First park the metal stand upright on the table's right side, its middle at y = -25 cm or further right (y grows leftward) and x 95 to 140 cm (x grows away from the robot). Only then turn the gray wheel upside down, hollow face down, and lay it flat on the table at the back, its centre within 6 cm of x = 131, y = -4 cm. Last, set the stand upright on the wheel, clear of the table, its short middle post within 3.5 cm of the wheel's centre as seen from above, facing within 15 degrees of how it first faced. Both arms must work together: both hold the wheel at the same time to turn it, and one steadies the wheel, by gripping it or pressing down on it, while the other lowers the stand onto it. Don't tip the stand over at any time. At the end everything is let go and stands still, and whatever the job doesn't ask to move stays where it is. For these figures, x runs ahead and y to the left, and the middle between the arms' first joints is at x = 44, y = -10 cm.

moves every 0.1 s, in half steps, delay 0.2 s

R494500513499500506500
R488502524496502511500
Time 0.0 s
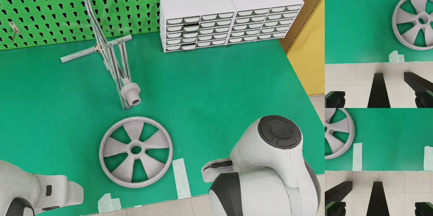C561 R551668294502600501598498517078e570584179 L429669273501600501599499515078e447584159

R475504552492504525500
R460508578487504538500
R443516618483504552500
R432522647481504562500
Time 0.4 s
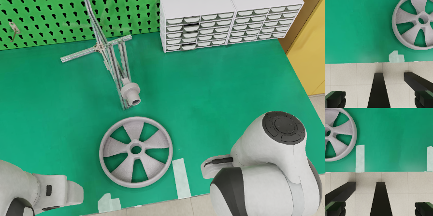C561 R548666297493600500599507515078e571583185 L429669273501600501599499515078e447584159

R421530677480506570494
R415536698481506572494
R411540710483506572500
R408542713485506573500
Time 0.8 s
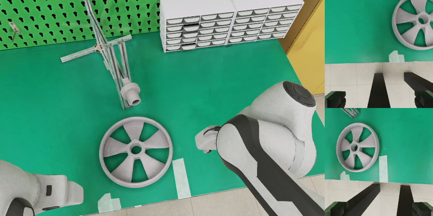C561 R537666316457590494590543509068e570579207 L429669273501600501599499515078e447584159

R405544711490504569500
R403544708492504568500
R401546706497504564500
R402546704499506565500
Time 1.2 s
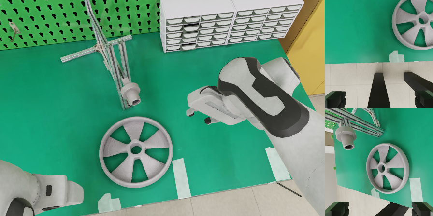C561 R521670347424565494565576500071e561585242 L429669273501600501599499515078e447584159

R398548700502508561495
R395548695504508560495
R386550687506510558500
R379548682506510558500
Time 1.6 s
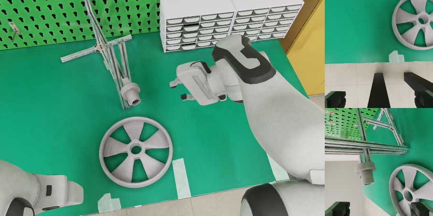C561 R508675371410543499543590497060e555598264 L429669273501600501599499515078e447584159

R373548661507510554500
R371546644508510550500
R383540614507510542500
R394534593508512536500
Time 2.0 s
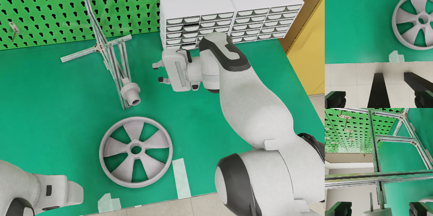C561 R489681392402518506518598497065e552618281 L429669273501600501599499515078e447584159

R419526571506510525496
R438518554507510519500
R463512540504508511500
R481506529503506507500
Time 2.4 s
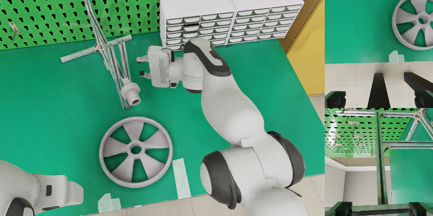C561 R475685401401503510503600498056e548634288 L429669273501600501599499515078e447584159

R490504523503504505500
R495504517501504504500
R495506515
R496508513
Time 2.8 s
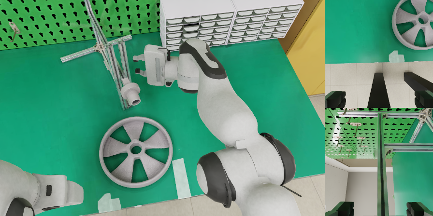C561 R473685403401501511501600500059e547639289 L429669273501600501599499515078e447584159

R496508511
R497506508
R497502504
hold
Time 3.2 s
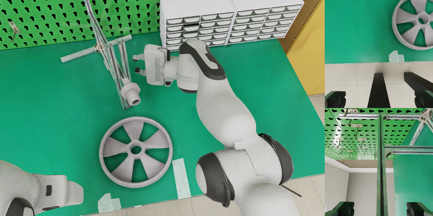C561 R472686404401500512500600500059e547641289 L429669273501600501599499515078e447584159

hold
hold
hold
hold
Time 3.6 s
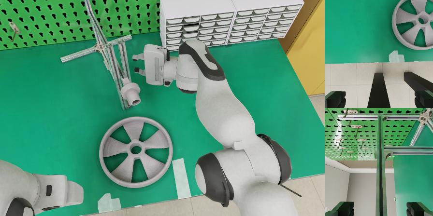C561 R472686405401500512500600500059e547642290 L429669273501600501599499515078e447584159

hold
R490500498
R480500499
R453502500
R429502502
R410504505
R402508505500496498500
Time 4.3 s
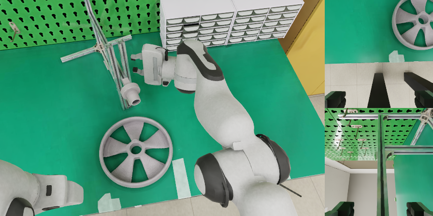C561 R466685405401500513500600499059e544645289 L429669273501600501599499515078e447584159

R418508506
R438510507
R466510508
R484508507
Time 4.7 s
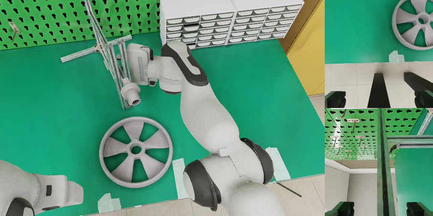C561 R455685405401499512499600498059e540650289 L429669273501600501599499515078e447584159

R495506505
R498506502503498496500
R496506499503496494500
R496506497503496494500
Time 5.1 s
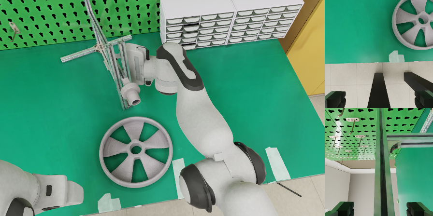C561 R453686406401498512498600499059e538656289 L429669273501600501599499515078e447584159

R496504497
R496504497
R498502498
R498502498
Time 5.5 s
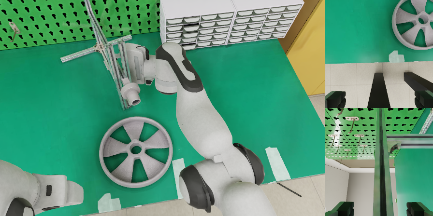C561 R453686406401500511500600500059e538658289 L429669273501600501599499515078e447584159

hold
hold
hold
R511500482500500500492
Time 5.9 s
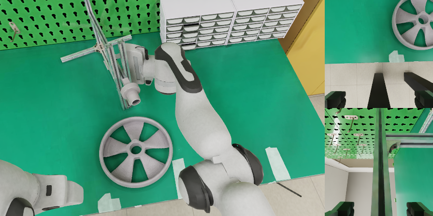C561 R453686406401501511501600500059e538658289 L429669273501600501599499515078e447584159

R519500463500500500492
R518498465500500502489
R518488469
R513482474499500504495
R510482477501500506506
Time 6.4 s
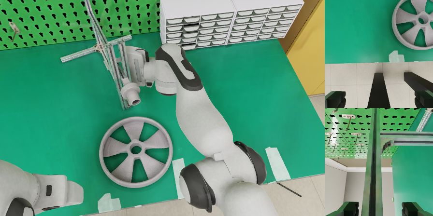C561 R454688404401503511503600499036e538654289 L429669273501600501599499515078e447584159

R508484479501500506500
R507486483501500506500
R507494483
R504508490497500504492
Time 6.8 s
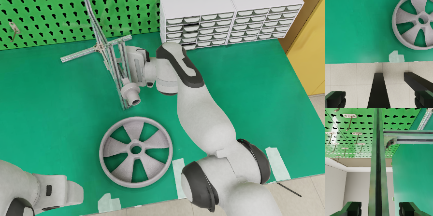C561 R454685403401501511501600501042e539649289 L429669273501600501599499515078e447584159

R496522497494500501491
R496516501494500501481
R495506503496500501488
R495508503496500501490
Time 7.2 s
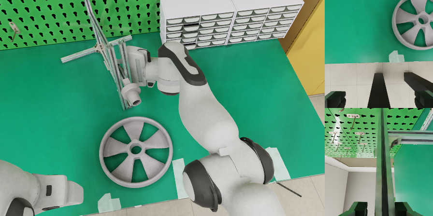C561 R455686402401501511501600501024e540647289 L429669273501600501599499515078e447584159

R493502505
R493502505
R493502505
R493502505498500502480
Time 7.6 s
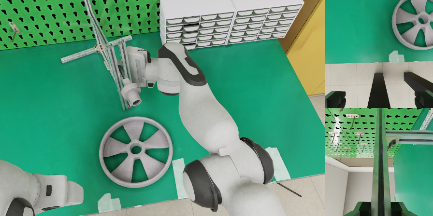C561 R455686402401501511501600501020e540647289 L429669273501600501599499515078e447584159

R493502505498500502480
R493502505498500502481
R493500505
R493500505
R495486503502500502490
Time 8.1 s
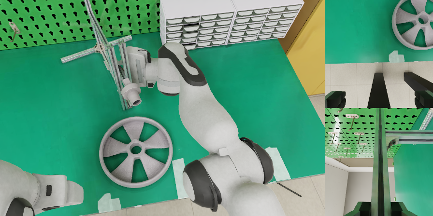C561 R455686402401500511500600500020e540648289 L429669273501600501599499515078e447584159

R495474503506500503490
R496444501508500503490
R498414502510500504490
R498386502506500503490
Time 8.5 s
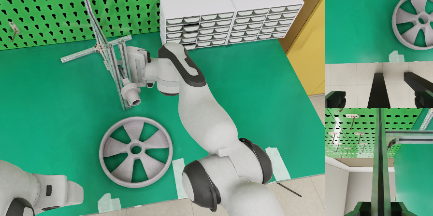C561 R455686403401500511500600500020e540648289 L429669273501600501599499515078e447584159

R498364500504500501490
R500370498500500498490
R501382494501500496490
R501410492
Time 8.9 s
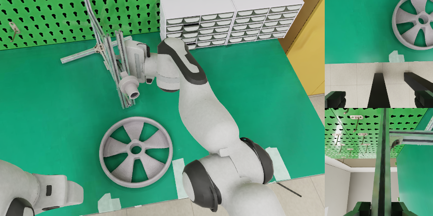C561 R454675404401499511499600497021e540645288 L429669273501600501599499515078e447584159

R502434490507500497490
R502454488507500497490
R502462488509500497490
R502462488509500497490
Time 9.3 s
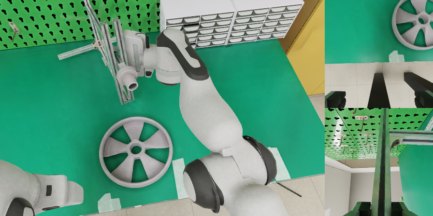C561 R454670404401499510499600496021e540643288 L429669273501600501599499515078e447584159

R502458490509500497490
R504456490509502497490
R504462490509502497490
R502472490506500499490
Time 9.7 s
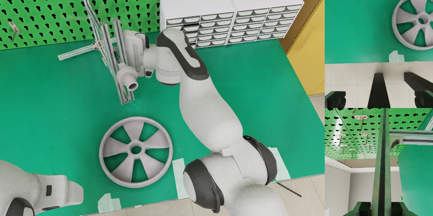C561 R454669404401500510500600497021e540641287 L429669273501600501599499515078e447584159

R501486492
R501502494
R502512498
R502512500
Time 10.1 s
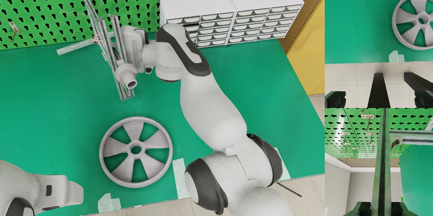C561 R454664403401500511500600500021e540637286 L429669273501600501599499515078e447584159

R503506505
R503498507
R503494507
R501494506
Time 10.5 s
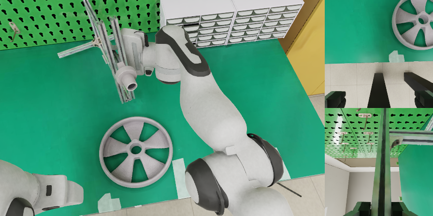C561 R454666402401501511501600499021e540636286 L429669273501600501599499515078e447584159

R501494506
R499496504
R497498504
hold
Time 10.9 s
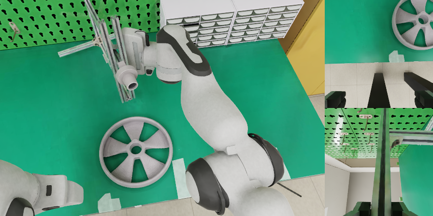C561 R455665403401501511501600499021e541636286 L429669273501600501599499515078e447584159

R498504502
R498506502
R498506502
R498504500
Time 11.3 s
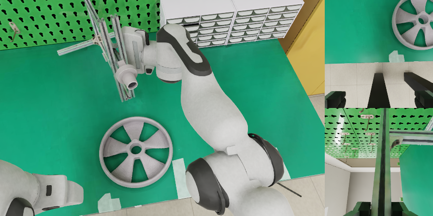C561 R455665403401500511500600500021e541636286 L429669273501600501599499515078e447584159

hold
hold
hold
hold
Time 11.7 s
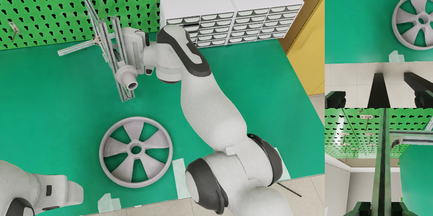C561 R454666403401500511500600500021e540637287 L429669273501600501599499515078e447584159

hold
hold
hold
hold
